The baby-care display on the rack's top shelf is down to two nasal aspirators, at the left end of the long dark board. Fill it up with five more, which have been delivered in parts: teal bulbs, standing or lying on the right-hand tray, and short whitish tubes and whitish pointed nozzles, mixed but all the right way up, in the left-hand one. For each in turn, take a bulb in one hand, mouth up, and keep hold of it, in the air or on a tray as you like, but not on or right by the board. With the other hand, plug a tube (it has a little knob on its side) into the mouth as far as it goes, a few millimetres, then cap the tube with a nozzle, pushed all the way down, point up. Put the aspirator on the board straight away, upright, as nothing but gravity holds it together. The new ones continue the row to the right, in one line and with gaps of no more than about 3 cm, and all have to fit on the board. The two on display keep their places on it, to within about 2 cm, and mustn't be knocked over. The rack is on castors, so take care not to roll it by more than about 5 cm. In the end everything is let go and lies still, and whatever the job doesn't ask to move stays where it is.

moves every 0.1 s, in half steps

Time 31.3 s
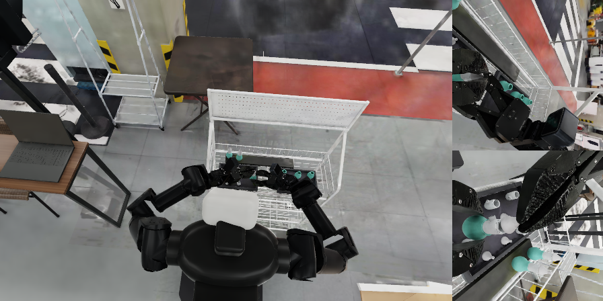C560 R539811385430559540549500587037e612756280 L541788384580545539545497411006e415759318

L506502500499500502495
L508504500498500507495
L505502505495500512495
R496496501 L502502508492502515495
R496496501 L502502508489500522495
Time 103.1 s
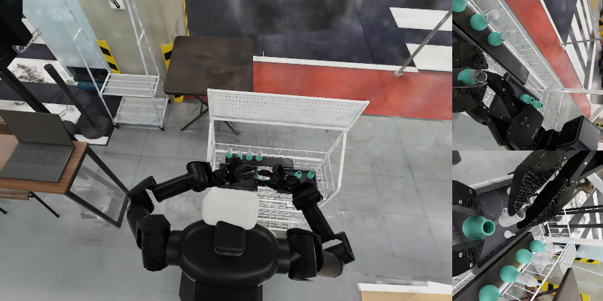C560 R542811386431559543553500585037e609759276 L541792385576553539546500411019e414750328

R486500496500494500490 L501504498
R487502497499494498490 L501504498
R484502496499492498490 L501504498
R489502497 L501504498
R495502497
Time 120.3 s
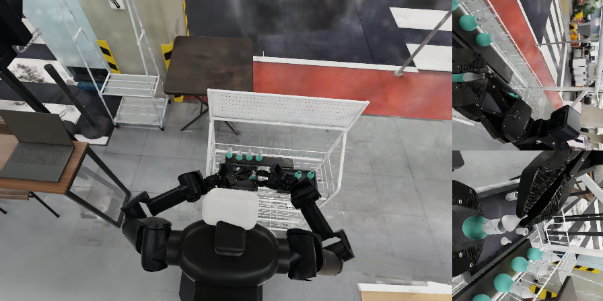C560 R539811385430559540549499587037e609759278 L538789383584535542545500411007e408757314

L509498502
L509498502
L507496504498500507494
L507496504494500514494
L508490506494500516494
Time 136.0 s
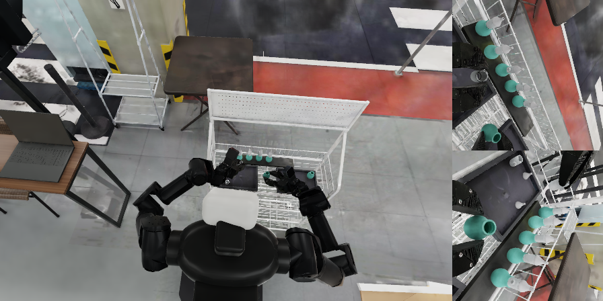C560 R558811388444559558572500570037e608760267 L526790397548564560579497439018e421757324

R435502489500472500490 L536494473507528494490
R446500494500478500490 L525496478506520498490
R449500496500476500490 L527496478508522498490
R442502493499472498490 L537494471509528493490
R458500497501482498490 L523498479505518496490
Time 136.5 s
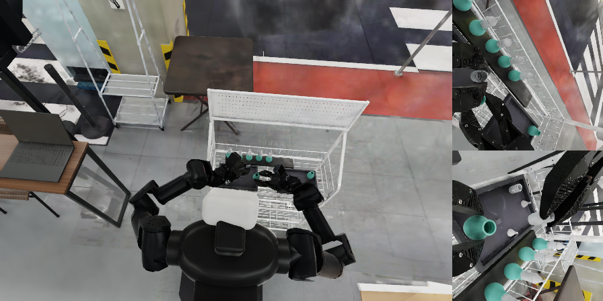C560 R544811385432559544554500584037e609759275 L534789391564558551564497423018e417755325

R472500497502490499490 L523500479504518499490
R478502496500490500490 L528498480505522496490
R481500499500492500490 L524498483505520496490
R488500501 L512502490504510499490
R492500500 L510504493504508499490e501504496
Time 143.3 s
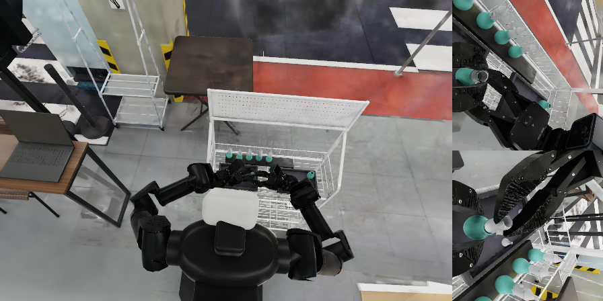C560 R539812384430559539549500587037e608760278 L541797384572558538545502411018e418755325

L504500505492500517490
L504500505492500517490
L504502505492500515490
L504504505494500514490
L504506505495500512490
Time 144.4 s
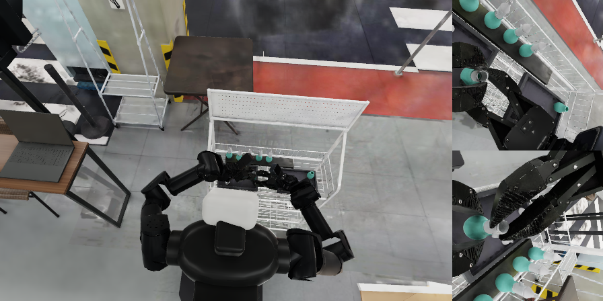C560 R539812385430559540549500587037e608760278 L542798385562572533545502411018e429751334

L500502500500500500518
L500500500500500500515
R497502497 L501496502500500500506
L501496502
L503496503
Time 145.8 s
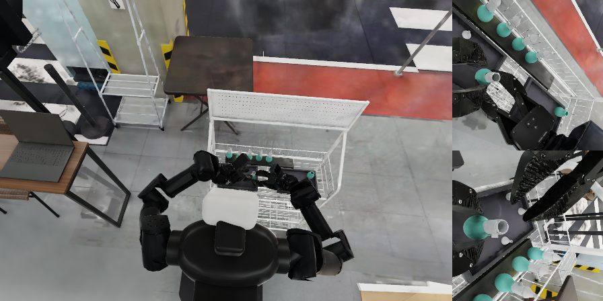C560 R539811385430559540549499587037e608760278 L535792383557573538553502415026e427754330

L466524533499474496500e485518475
L467544538498474499500e483514478
L470550542498474501500
L482546547499474498500
L484548548498474501500
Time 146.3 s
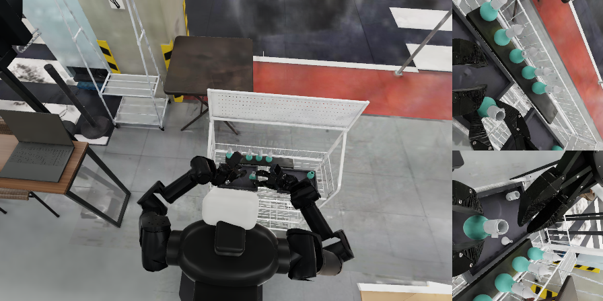C560 R539812385430559540549500587037e608760278 L528801393549572549570501428025e426758325

L492530529498484501500
L495522526499486498500
L493524533499484498500
L492528529498484499500
L493520527499486498500
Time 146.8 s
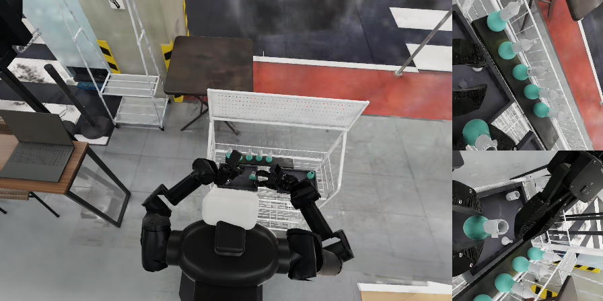C560 R539812385430559540549500587037e608760278 L525810401541573555580500440025e430761323

L494516523500490500500
L496510516500494500500
L499506513502494499500
L499504513501494498500
L499508511499494498500
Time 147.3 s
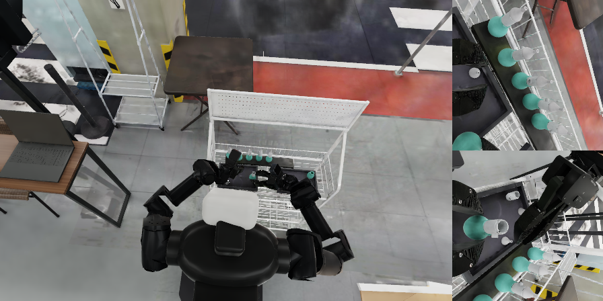C560 R539812385430559540549500587037e608760278 L524813405538573557583500445025e431762323

L497508513500494500500
L499506513500494500500
L499504511
L500500508e496494507
L502496506e494494508
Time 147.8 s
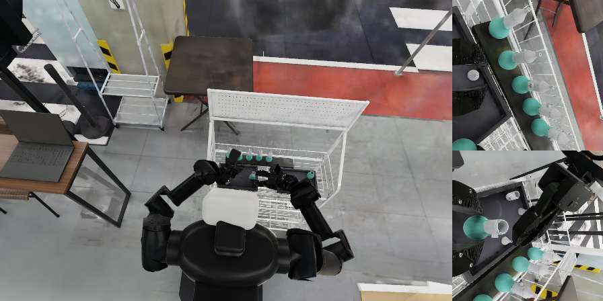C560 R539812385430559540549500587037e608760278 L523815406536573558585500447025e432762323

L499494504
L499494504
L501494504
L503494503
L503494503
L501494504
L501494504
L503494503
L503494503
L501496504
L501496502
L501496502
L502496501
L502496501
L501496502
L501496502
L502496501
L502496501
L501496502
L501496502
L502496501
L502496501
L501496502
L502508501
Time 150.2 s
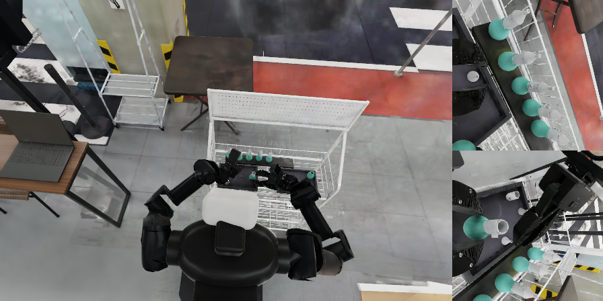C560 R539812385430559540549500587037e608760278 L523815407536573558585500448025e432761323

L504520501
L502532499
L503536497
L501528498
L501520498
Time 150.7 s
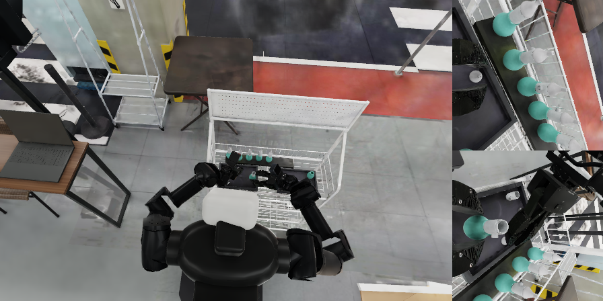C560 R539812385430559540549500587037e608760278 L523822407535573558585500448025e432762322

L502508499
hold
L504498499499498498475
L502498499499498498475
L502498499500500500484
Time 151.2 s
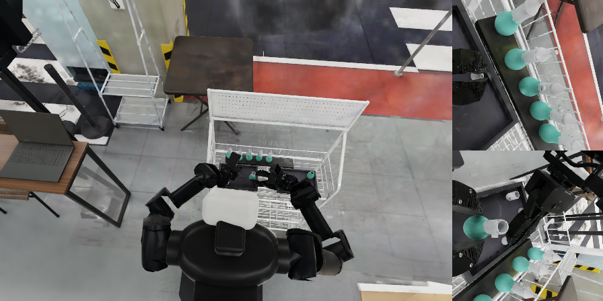C560 R539812385430559540549500587037e608760278 L523823407535573558585500448006e433762322

L502498501500500500494
L502498501500500500494
L502498501502500499494
L501486498
L502474491
L500450494503504495494
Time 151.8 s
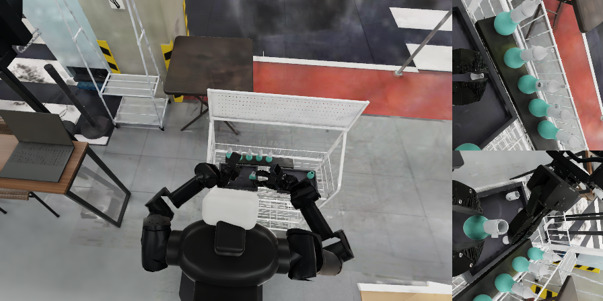C560 R539812385430559540549500587037e608760278 L524819405536573558585500447006e431762322

L499432498506510492494
L499448502507508494494e469484509
L501444504508512492494
L502434499509518489494
L499424504513518488494
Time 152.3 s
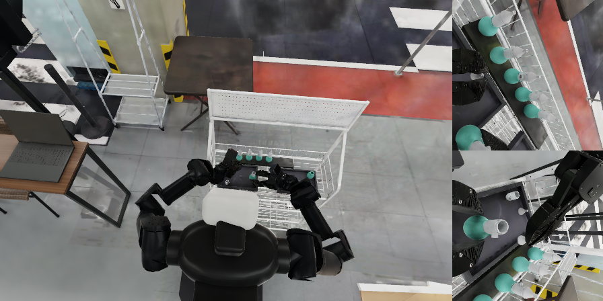C560 R539812385430559540549500587037e608760278 L524805404549566557577497437006e422758323

L502422501513518488494
L505424496513518488494
L505424496513518488494e468486497
L515434481513518488494
L526440468513518486494
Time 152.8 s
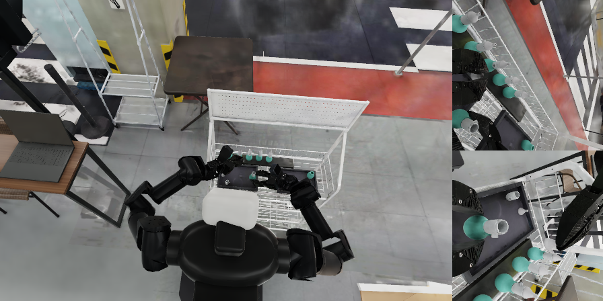C560 R539812385430559540549500587037e608760278 L527787401565553554565497424006e413754323

L530454460511518489494
L535474455511518489494
L540490449509518489494
L534504451506516492494
L526500466507512494494
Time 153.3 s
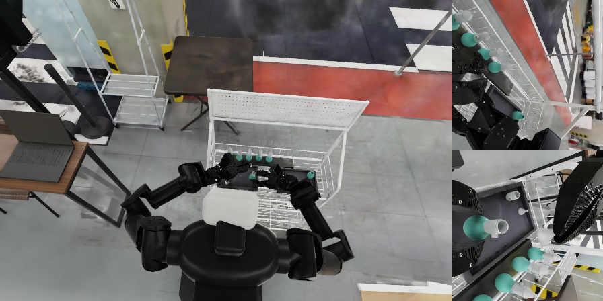C560 R539812385430559540549500587037e608760278 L535781391577542548553498415006e410754320

L520504474505510495494
L518504476505508495494
L514508482503506497494
L512508482501506498494
L509504487503504497494
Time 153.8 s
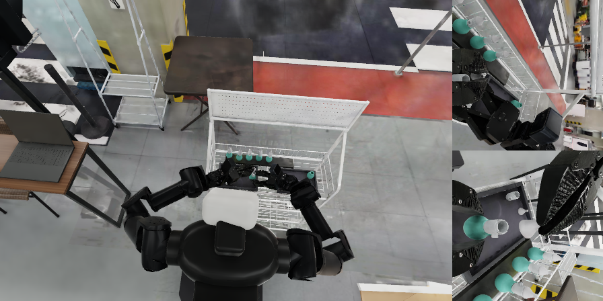C560 R539812385430559540549500587037e608760278 L540782385582537543546500411006e410756318

L506504492
L501510498
L500512500
L500514500499502498494
L502512499
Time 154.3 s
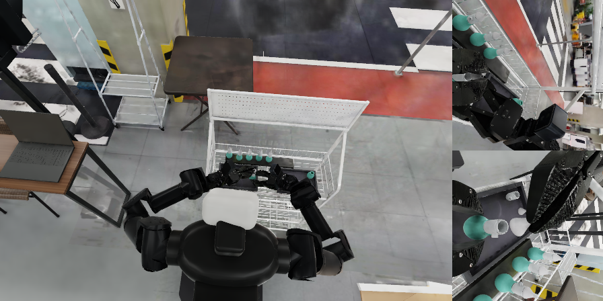C560 R539812385430559540549500587037e608760278 L540785384583536542545500411006e410756317

L501506502e504508493
hold
L500496500
L502496499
L502496499
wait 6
L497506497497502497494
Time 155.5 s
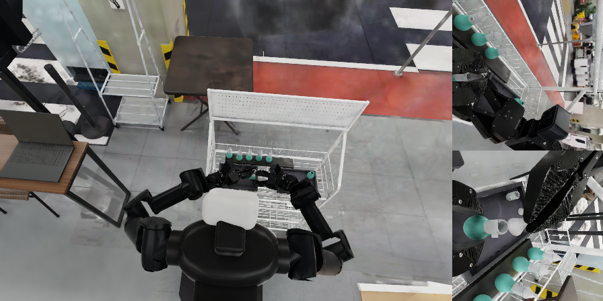C560 R539812385430559540549500587037e608760278 L540785384583536542545500411006e410757316

L494512493495504495494
L491518498
L494514502
L498512501
L501510502
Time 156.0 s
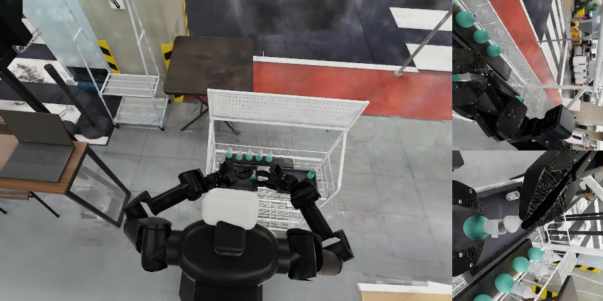C560 R539812385430559540549500587037e608760278 L540787384585535540544497410006e409758315

L502506501
L507502502
L507504502
L505502505496500507494
L504502505492500515494
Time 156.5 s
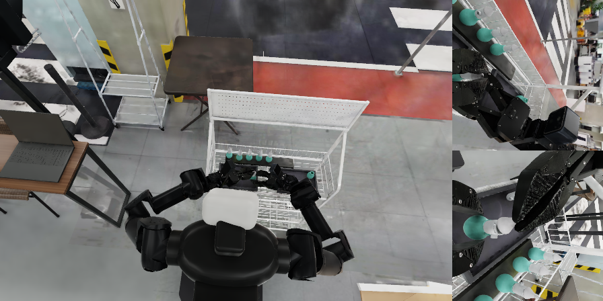C560 R539812385430559540549500587037e608760278 L541789384583540539544496410006e411758316

L505492505494500516494
L504492505494500516494
L504492505496500507494
L502494506
hold
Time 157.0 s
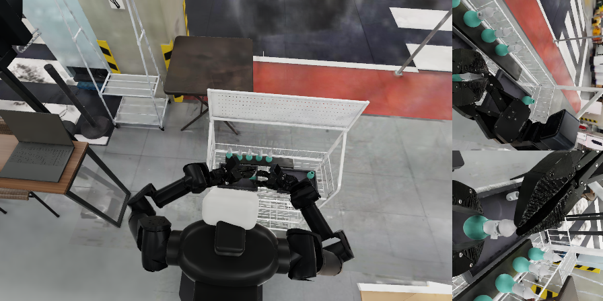C560 R539812385430559540549500587037e608760278 L541788384580548537544496410006e415756322

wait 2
L501504502496500507494
L501506502493500512494
L504498505494500514494
L504498505492500517494
L506498507491500519494
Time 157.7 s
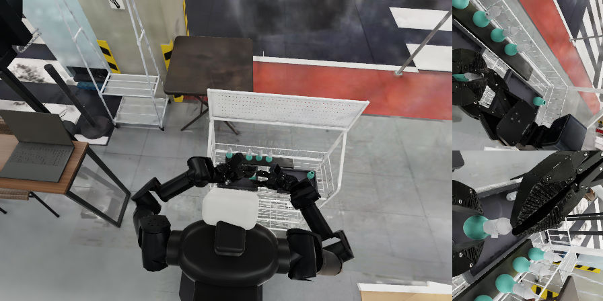C560 R539812385430559540549500587037e608760278 L542790384573560533545496411006e421753328

L506498507491500519494
L504500505492500517494
L502502506494500514494
L499506504495500512494
L499508504495500512494
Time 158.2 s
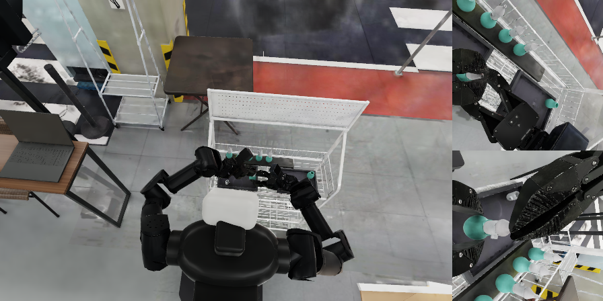C560 R539812385430559540549500587037e608760278 L543790385564571529545496411006e430750335

L499508502496500507494
L499504502
L496504499
L496504499
L496504501
L496506501
L496506499
L496506499
L496506499
L496506499
L496506499
L498504499
L498504499
L498504499501500502520
L498504499501500502520
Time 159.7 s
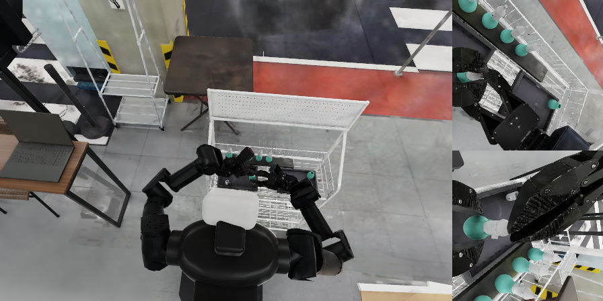C560 R539811385430559540549500587037e608760278 L542791385562573528545496411014e432749336

L498504499500500500516
R506508500 L500502500500500500507
R506508500
R504506501
hold
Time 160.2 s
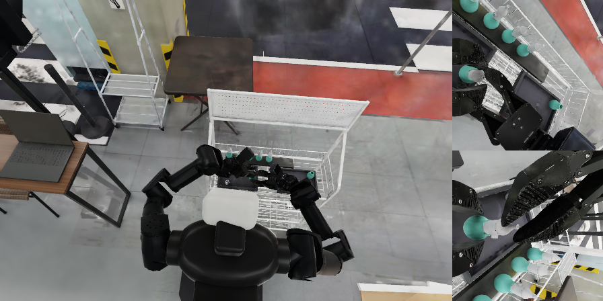C560 R539811385430559540549500587037e608760278 L542791385562573528545496411025e431750335

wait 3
L496486499
L489474497
L470476496501490498509
L451488497502482499509
R510500506500502500490 L443522491498474501507e457522464
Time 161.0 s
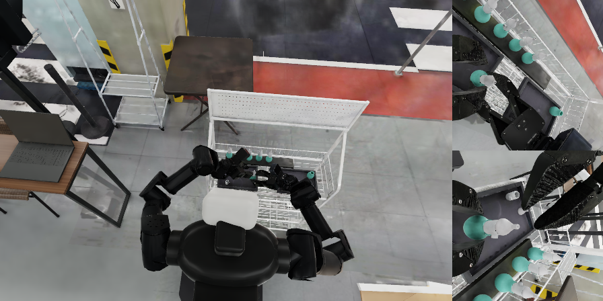C560 R539812385430559540549500587037e608760278 L535788385559573535554497416032e428753332

R518500514500506500490 L446538494500470500500e453526457
R518498514500506500490 L454544492499478502500
R531498522500512500490 L461542488498478501500
R549498534500518500490 L451542497500470500500
R544498529500516500490 L460542491498476501500
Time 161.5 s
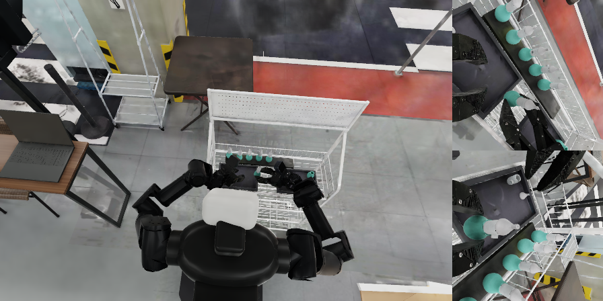C560 R547811391435559547558499582037e608760278 L523799384547573549573498432034e421759321

R546500531500516500490 L464538491500478500500
R554500537501520502490 L458538497502474499500
R558500538500522500490 L456542492498476501500
R556498538500520500490 L459540493498478501500
R558496542500520500490 L458538497500476500500
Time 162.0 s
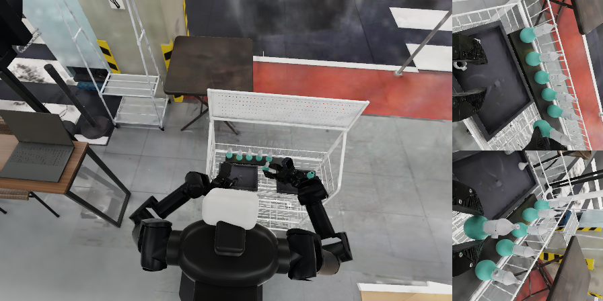C560 R561812400444560557571500570037e607760279 L512808385535573559586499449034e418765310

R557496540500520500490 L461538494501478502500
R555496541501522502490 L473528491500484500500
R559498541500522500490 L481518493500488500500
R556498538500520500490 L482514497500490500500
R555500541502518499490 L491508498
